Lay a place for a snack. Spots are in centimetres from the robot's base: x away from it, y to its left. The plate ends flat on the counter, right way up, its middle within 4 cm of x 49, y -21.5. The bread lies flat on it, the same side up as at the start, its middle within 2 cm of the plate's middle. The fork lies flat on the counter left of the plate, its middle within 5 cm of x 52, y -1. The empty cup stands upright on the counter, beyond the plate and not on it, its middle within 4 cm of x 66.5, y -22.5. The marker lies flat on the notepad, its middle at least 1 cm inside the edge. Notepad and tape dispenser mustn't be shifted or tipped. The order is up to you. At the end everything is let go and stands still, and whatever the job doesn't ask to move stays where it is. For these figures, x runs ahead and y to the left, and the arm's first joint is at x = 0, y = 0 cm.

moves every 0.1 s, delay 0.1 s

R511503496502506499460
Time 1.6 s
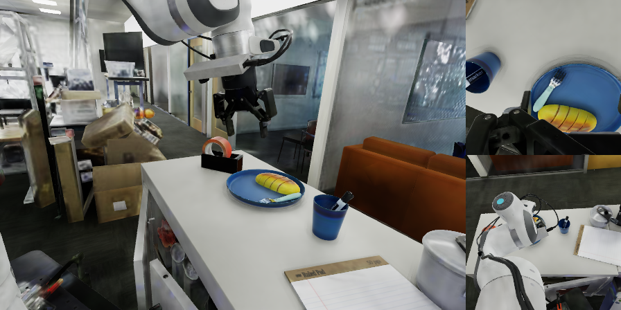C518 R511537391522598505421515559088e418436306

R522506493505513499460
R535509488507519497460
R544512485508523496469
R548514484509525495479
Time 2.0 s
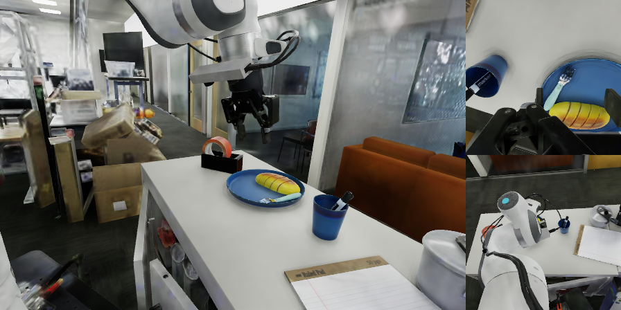C518 R519539388524597507431512571055e420436308

R549514484509526495489
R549514484508527494500
R550513484507527493500
R551512485506527492500
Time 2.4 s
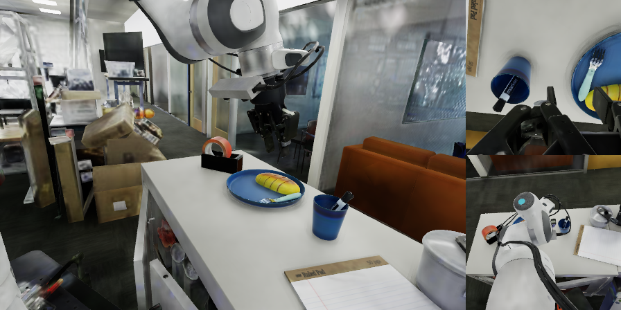C518 R532543383531595508453507588044e425436312

R552511486506526492500
R540508491504519494500
R541508491504519493500
R542507490504520493500
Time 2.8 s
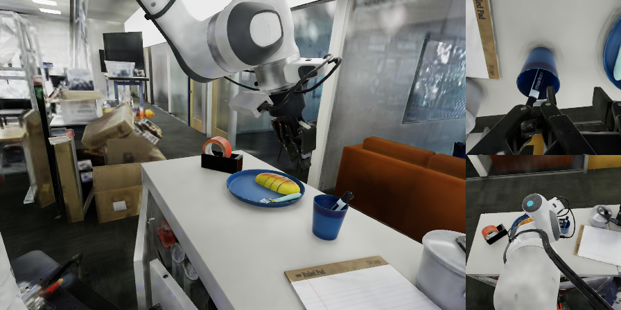C518 R543547379538592506474505596044e430437316

R536505492503516493500
R536506491502515494500
R533505492502514494500
R532504493502514494500
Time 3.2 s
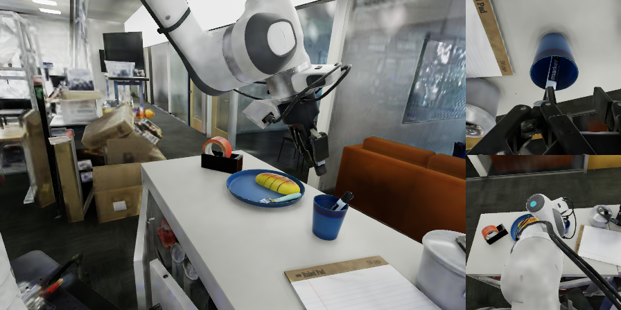C518 R552549376543590502491503600044e435438319

R530504493502512494500
R523502496501508495500
R521502496501507496500
R518501497500506496500
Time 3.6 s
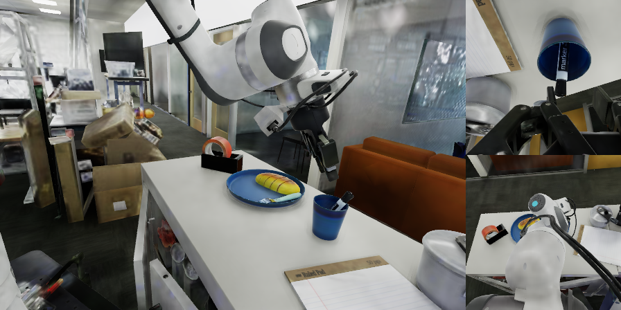C518 R557550375547589498501501600044e439440321

R518500496500506496500
R518500496500506496500
R517501496500506497500
R517501497500505497500
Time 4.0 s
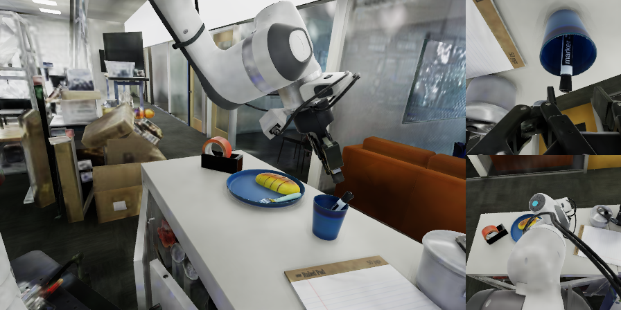C518 R560551374548587496507501600044e441440322

R515500497500504497500
R512499498500503497500
R510499499
R508498500
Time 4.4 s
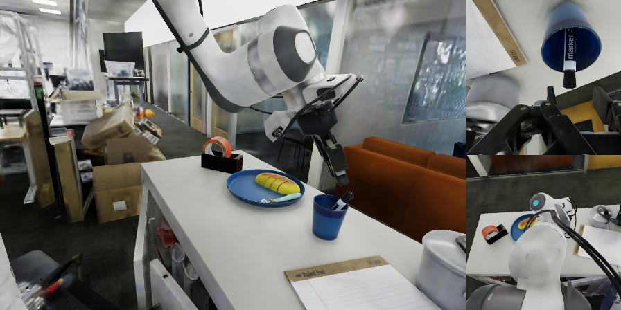C518 R562551373549587495510500599044e442441323

R507498500
R507498500
R506499500
R504499500
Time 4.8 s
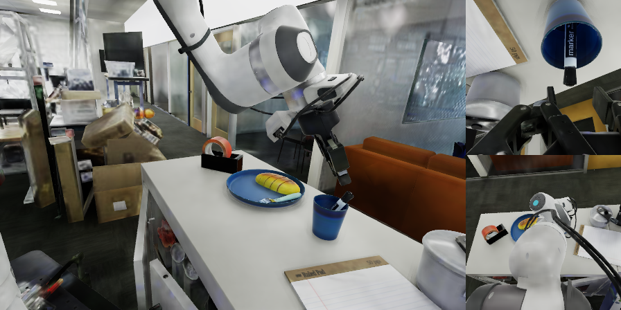C518 R563551373550586494511500599044e442441323

hold
hold
hold
hold
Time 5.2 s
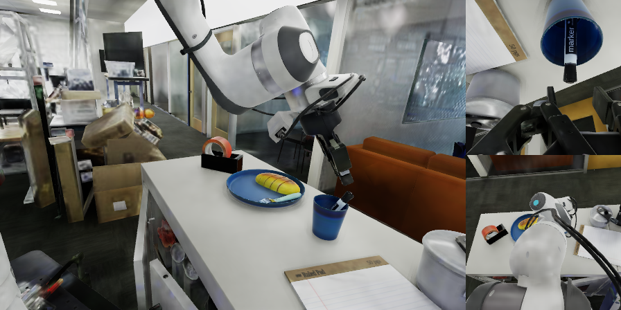C518 R564551373551586494511500599044e443442324

hold
R503509501500504501500
R508518502500508501500
R512525502500507501500
R515529501499504500500
R515526500
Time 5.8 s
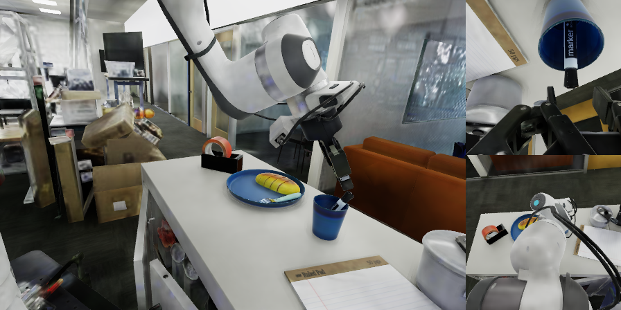C518 R566556373550586492516500599044e446443326

R514521500
R509512501
R506505501
R503501502
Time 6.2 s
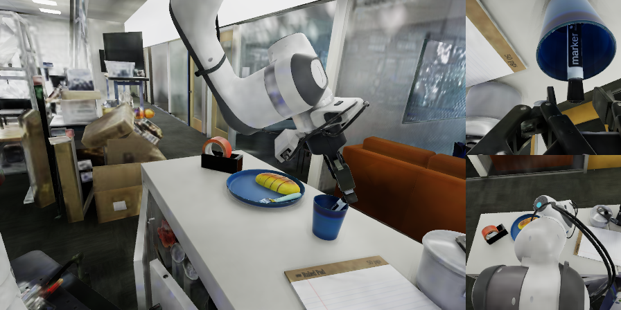C518 R569562373550586491517500599044e450446330

hold
R500499501500501500460
R500499500500501500460
R499500500500500500460
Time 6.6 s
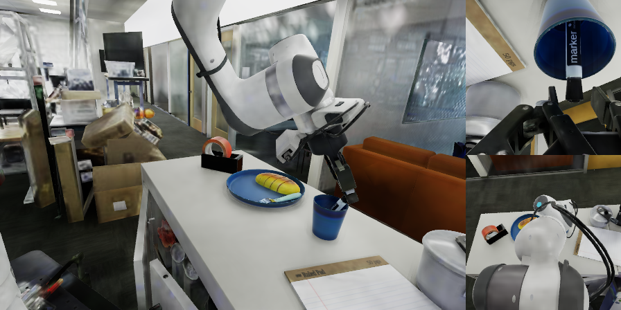C518 R570561373550586491517500599030e451446330

R499500500499500501470
R499500500499500501480
R499500500499500501484
R499500499499500501484
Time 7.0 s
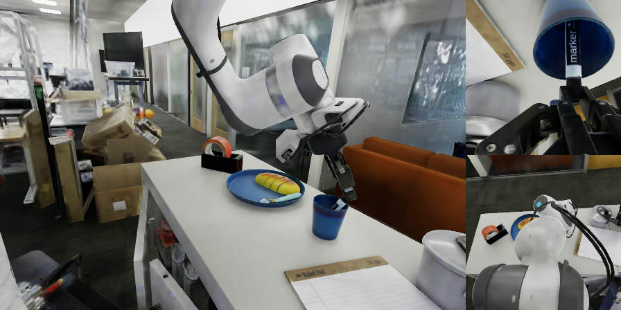C518 R570561373550586491517500599017e451446330

R499500499499500501484
hold
hold
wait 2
R500486500
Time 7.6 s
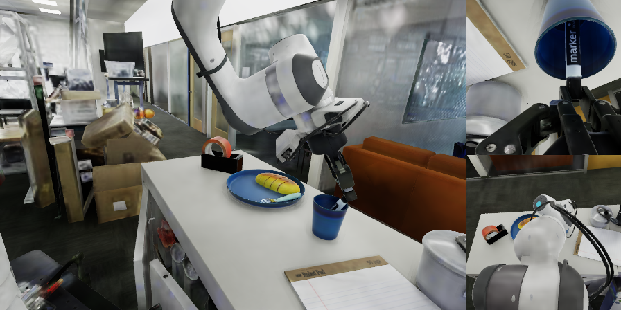C518 R570561373550586490517501599017e451446330

R500473500
R499453501
R496437501
R494436500
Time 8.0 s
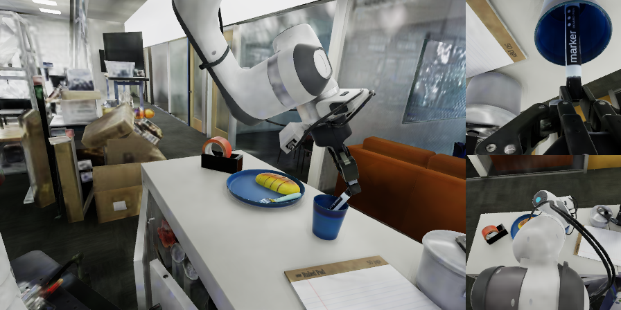C518 R571553373550586490517502598017e448444328

R492442499
R492463498
R493482498
R494495498
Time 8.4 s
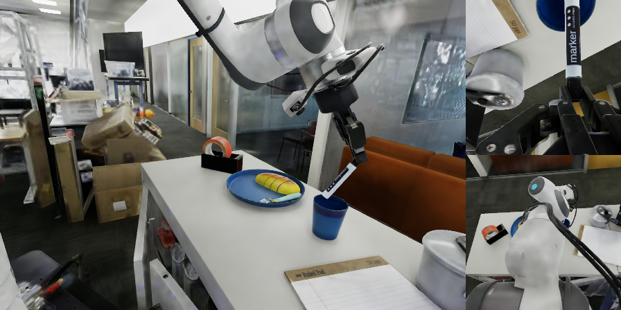C518 R571538373550586490517501599017e443441324

R495500499
R495500499
R495500499
R496500499
R496500498
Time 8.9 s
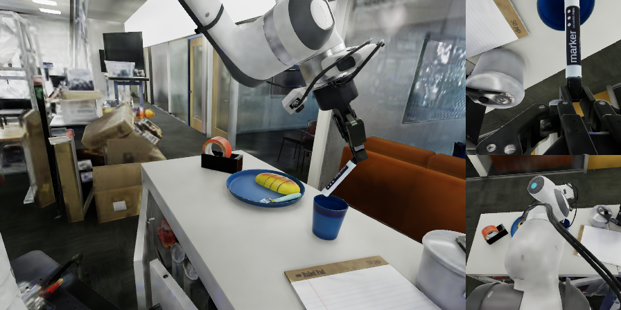C518 R570539373550586490517501599017e442441324

R497499498
R497499498
R498498498
R499498498
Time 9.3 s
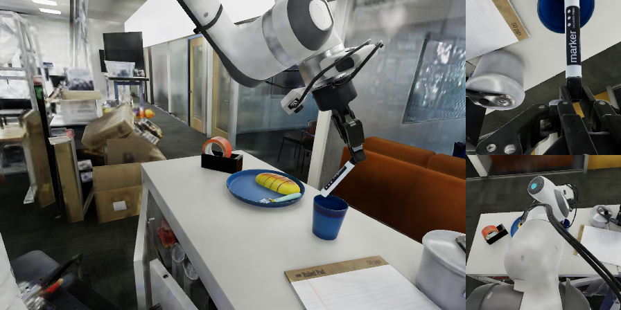C518 R569539373549586490517501599017e442441324

hold
hold
hold
hold
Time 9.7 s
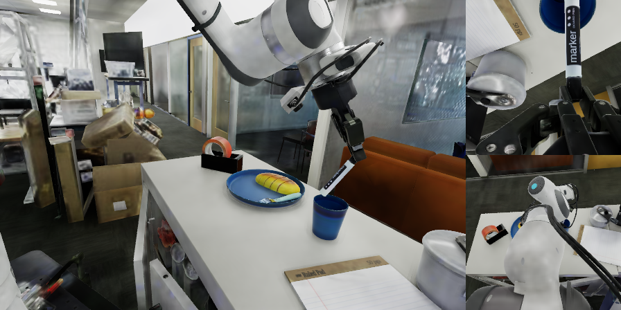C518 R569538373549586491517501599017e441441323

R501501501
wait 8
R498501492501494504490
R495501482502487508490
R492500473502482511490
R490498468501479512490
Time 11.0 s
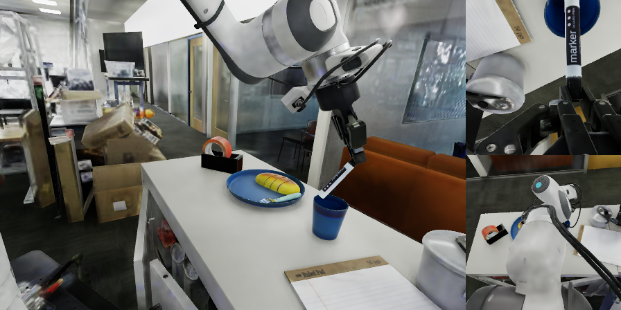C518 R569540369544590496508501600017e441440322

R487496468500477513490
R483496469499477514490
R481496470498477515490
R482496470497477515490
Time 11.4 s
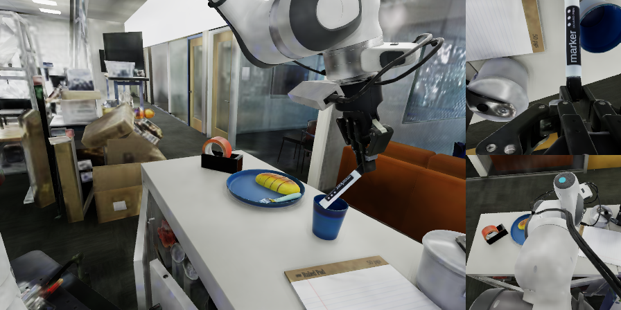C518 R566540359531595504485501599017e440440318

R485497470496477515490
R488499470496477515490
R490504471495477514490
R492508472494477514490
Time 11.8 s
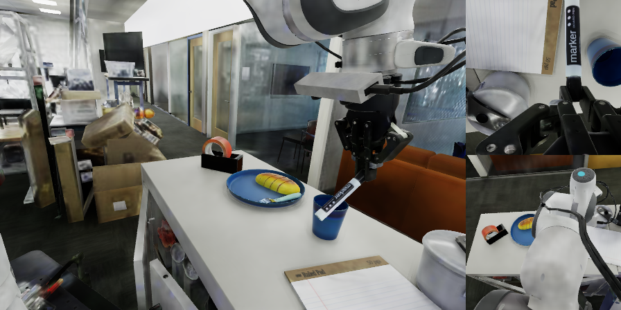C518 R560540349516599506462501593017e440439317

R495516475493477514490
R498521478492478514490
R500526482491478513490
R502529484490478513490
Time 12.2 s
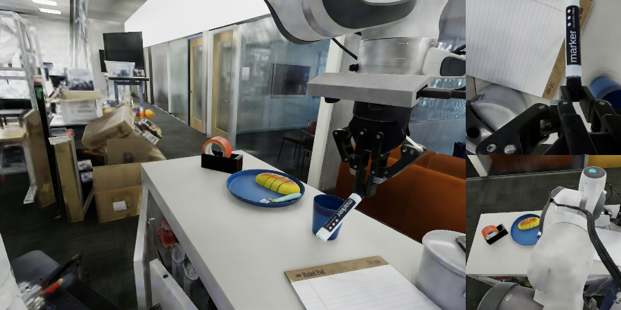C518 R556546342502600502441500581017e444441318

R503530485488478512490
R505530484487477511490
R505530484485477510490
R505529485485477510490
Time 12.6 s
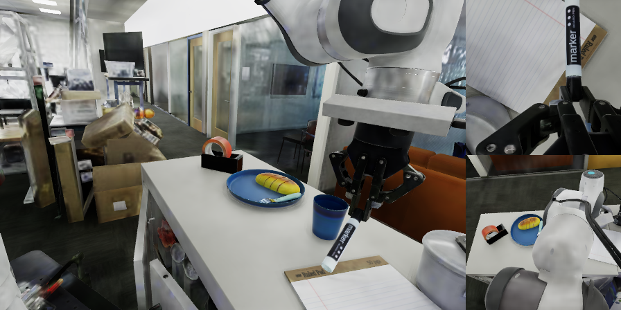C518 R555556338492599492424499565017e452444321

R505529485484477509490
R505528485484477508490
R505528485483477507490
R504527486483477506490
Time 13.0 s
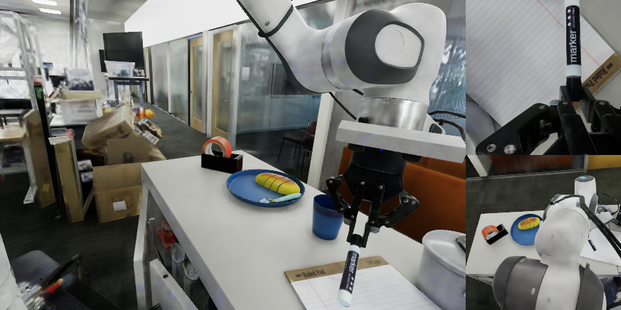C518 R554566334487597477411499546017e458448325

R504527487482477505490
R505526487483478504490
R507518490486484502490
R507516492490488500490
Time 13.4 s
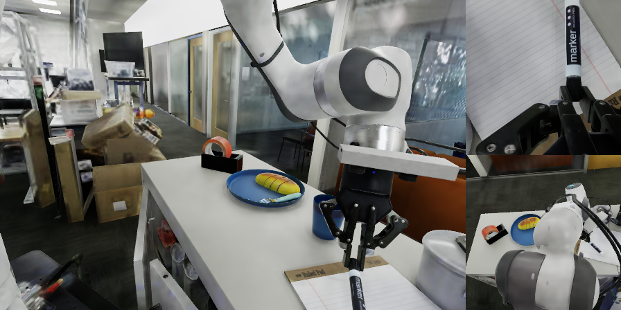C518 R553574331487591461404498527017e462452329

R508514493492491499490
R508512493494493498490
R507512494494494498490
R506510495495495498490
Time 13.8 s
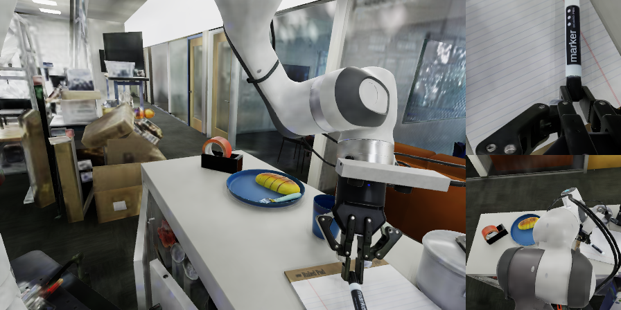C518 R553579330489589457402498520017e464454331

R506509496496496498490
R506508497496497498490
R506508497497498497490
R506507497497498497490
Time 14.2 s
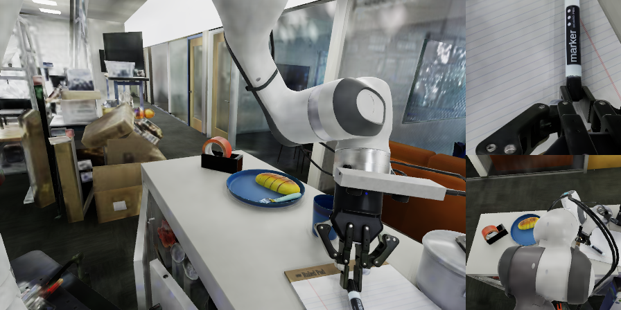C518 R553582330490589455402498518017e465455332

R506504497497498497490
R506501497497499497490
R506500497497499497522
R506500497497499497522
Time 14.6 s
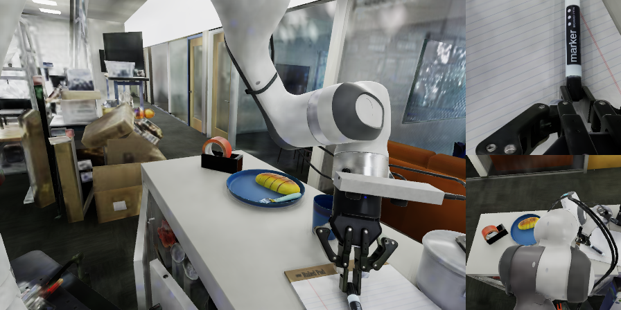C518 R553583330490589455402498518017e466456332

R506500497497499497522
R506500497497499497512
R505499498497499497500
R503499499498500498500
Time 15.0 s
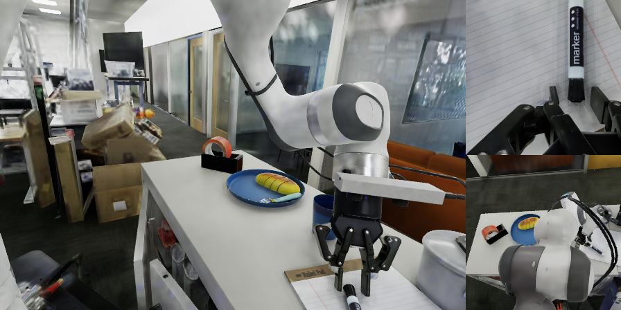C518 R554583329492588454401499516038e466456333

hold
hold
hold
hold
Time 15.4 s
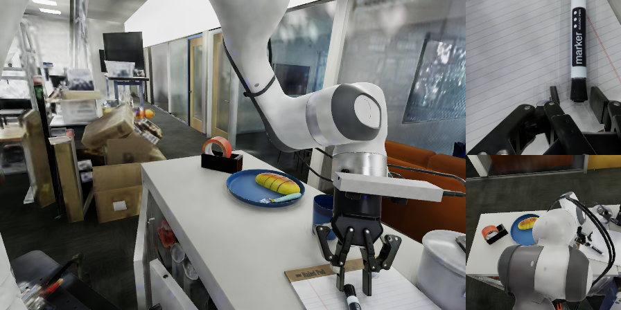C518 R555583329493588453401501517038e465456333

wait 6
R500488500
R500475501
R499461512504505498500
R497449522507509497500
R494445533511514496500
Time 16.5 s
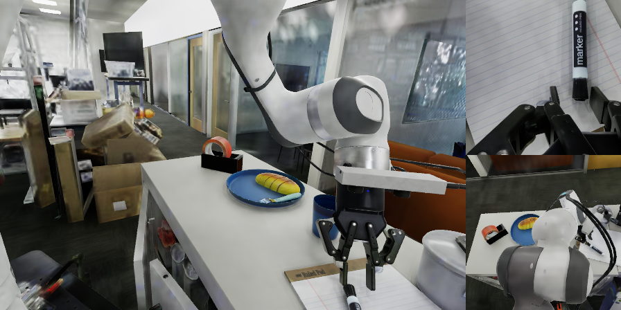C518 R556577331494589455402503519038e463454332

R490446540513516496500
R489455545514516496500
R488463547513516496500
R489476536510512498500
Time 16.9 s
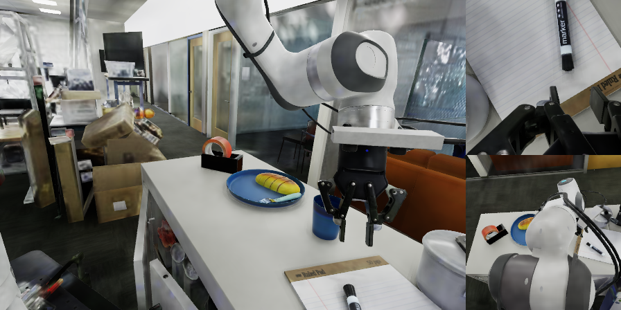C518 R556564342496594467406507534038e457449329

R489483538509512497500
R490487542509513496500
R491491536508511497500
R492493541509511496500
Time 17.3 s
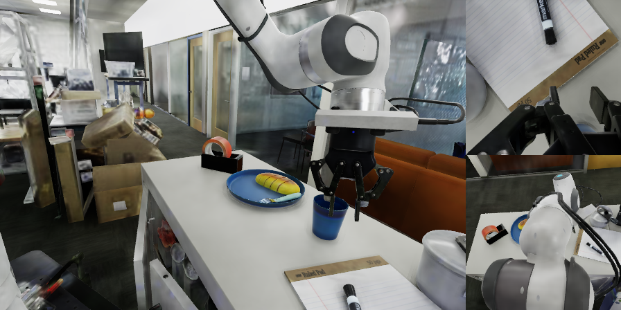C518 R554560352497596474411509544038e454448329

R493494545510513495500
R494496545510513494500
R493496545510513494500
R492497541509511494500
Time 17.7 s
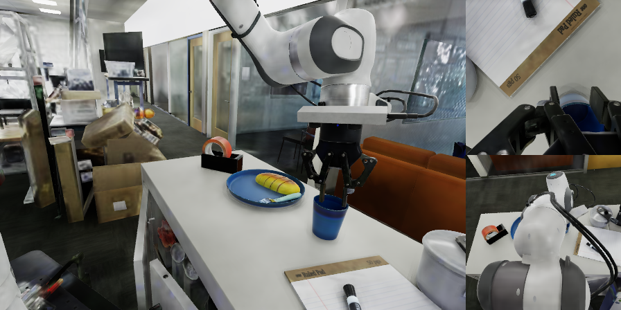C518 R554560364501598481417512555038e453447331

R492498536509510495500
R491498528507508496500
R491499522507507497500
R491500519506507498500
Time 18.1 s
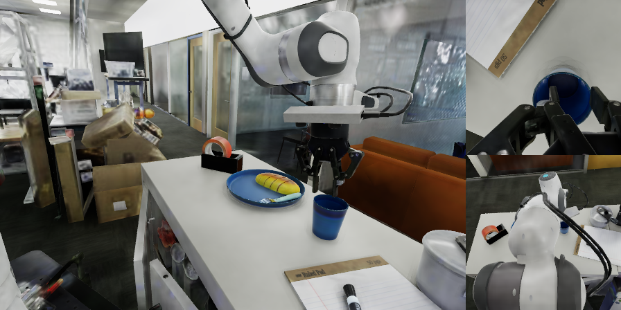C518 R554560373506599486423514562038e452447332

R492501516506506498500
R492501515505505499500
R492501514505505499500
R492501514505504499500
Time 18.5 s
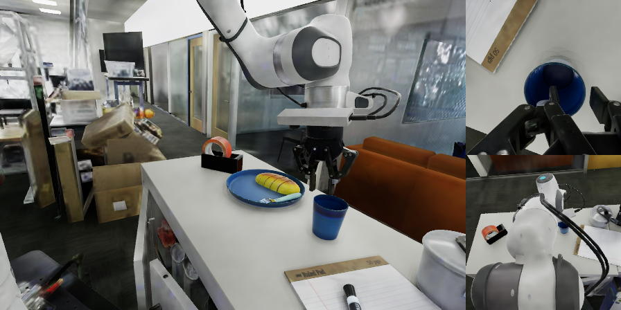C518 R554561377509599488427515566038e452447333

R492501514505504499500
R492501512504504500500
R492500509503503500500
R493499507503502501500
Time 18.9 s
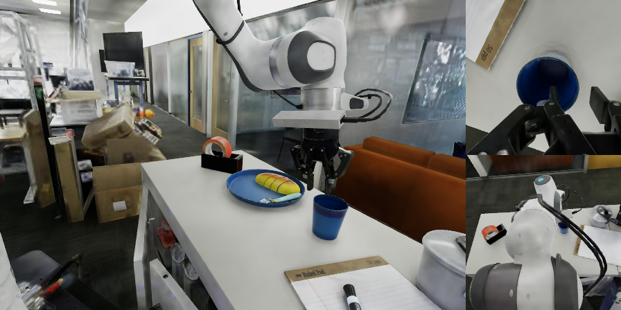C518 R553562379511599489429515569038e452447333

R494499505503501501500
R494498504503501501500
R494498504
R494498504
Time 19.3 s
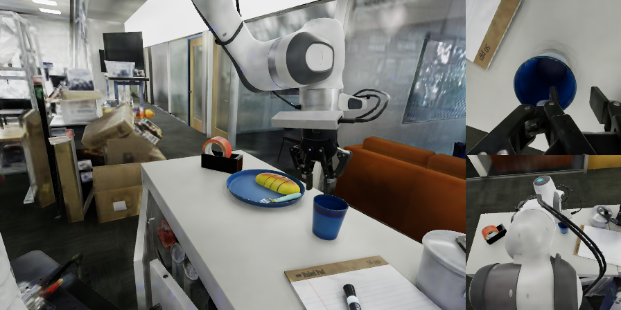C518 R553562380511599490430515570038e451447333

R494497503
R496497502
R497498501
hold
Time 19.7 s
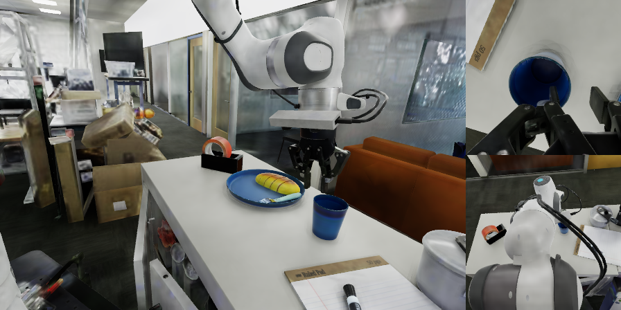C518 R552562381510599492430513571038e451447333

hold
hold
hold
hold
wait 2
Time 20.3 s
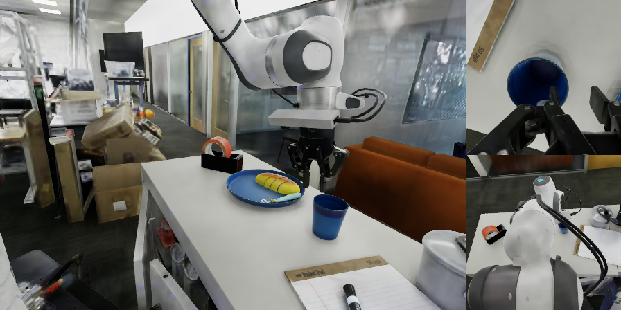C518 R551562381510599492430513570038e450447332

hold
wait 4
R502509499
R504518498
R505525497
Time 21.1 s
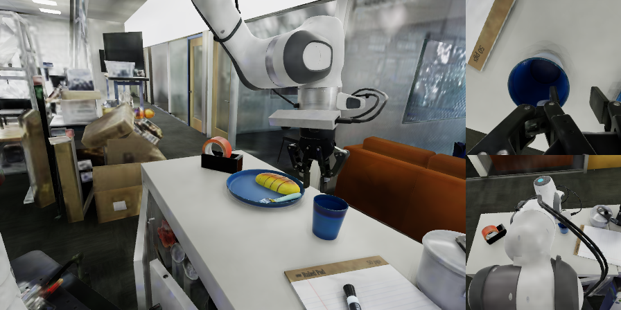C518 R552562380510599492430513570038e451447333

R505528497
R504526498
R503522499
R503514500
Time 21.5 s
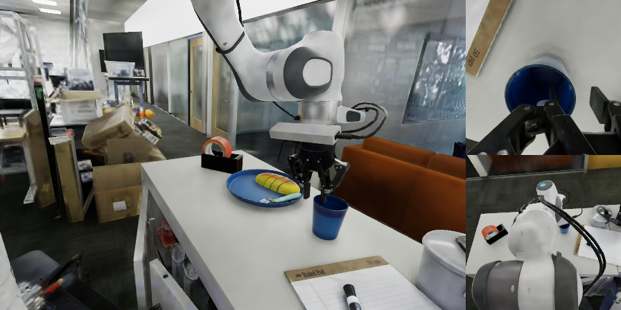C518 R552570379510599492430513570038e453448334

R502508501
R502504501500499500462
R502502501500499500462
R501502501500500500466
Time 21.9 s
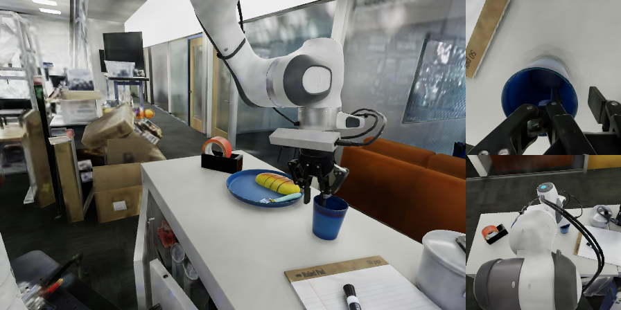C518 R553571379510599492430513570024e454449335

R501502500499500500476
R501502500499500500486
R501502500499500500495
R501502500499500500495
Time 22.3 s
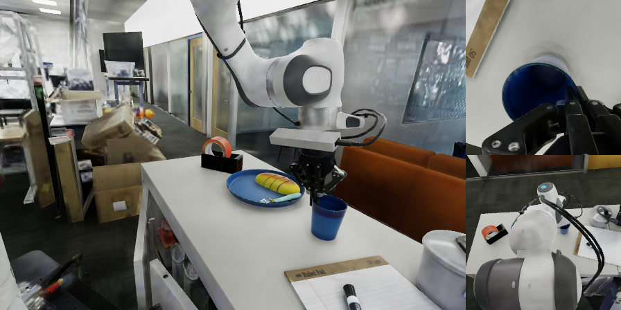C518 R553571379510599492430513570005e454449335

R501502500499500500495
R501502500
R501502500
R501502500
R501502500
R501495500
R501488500
R500482500
R500476500
R499477499
R497480498
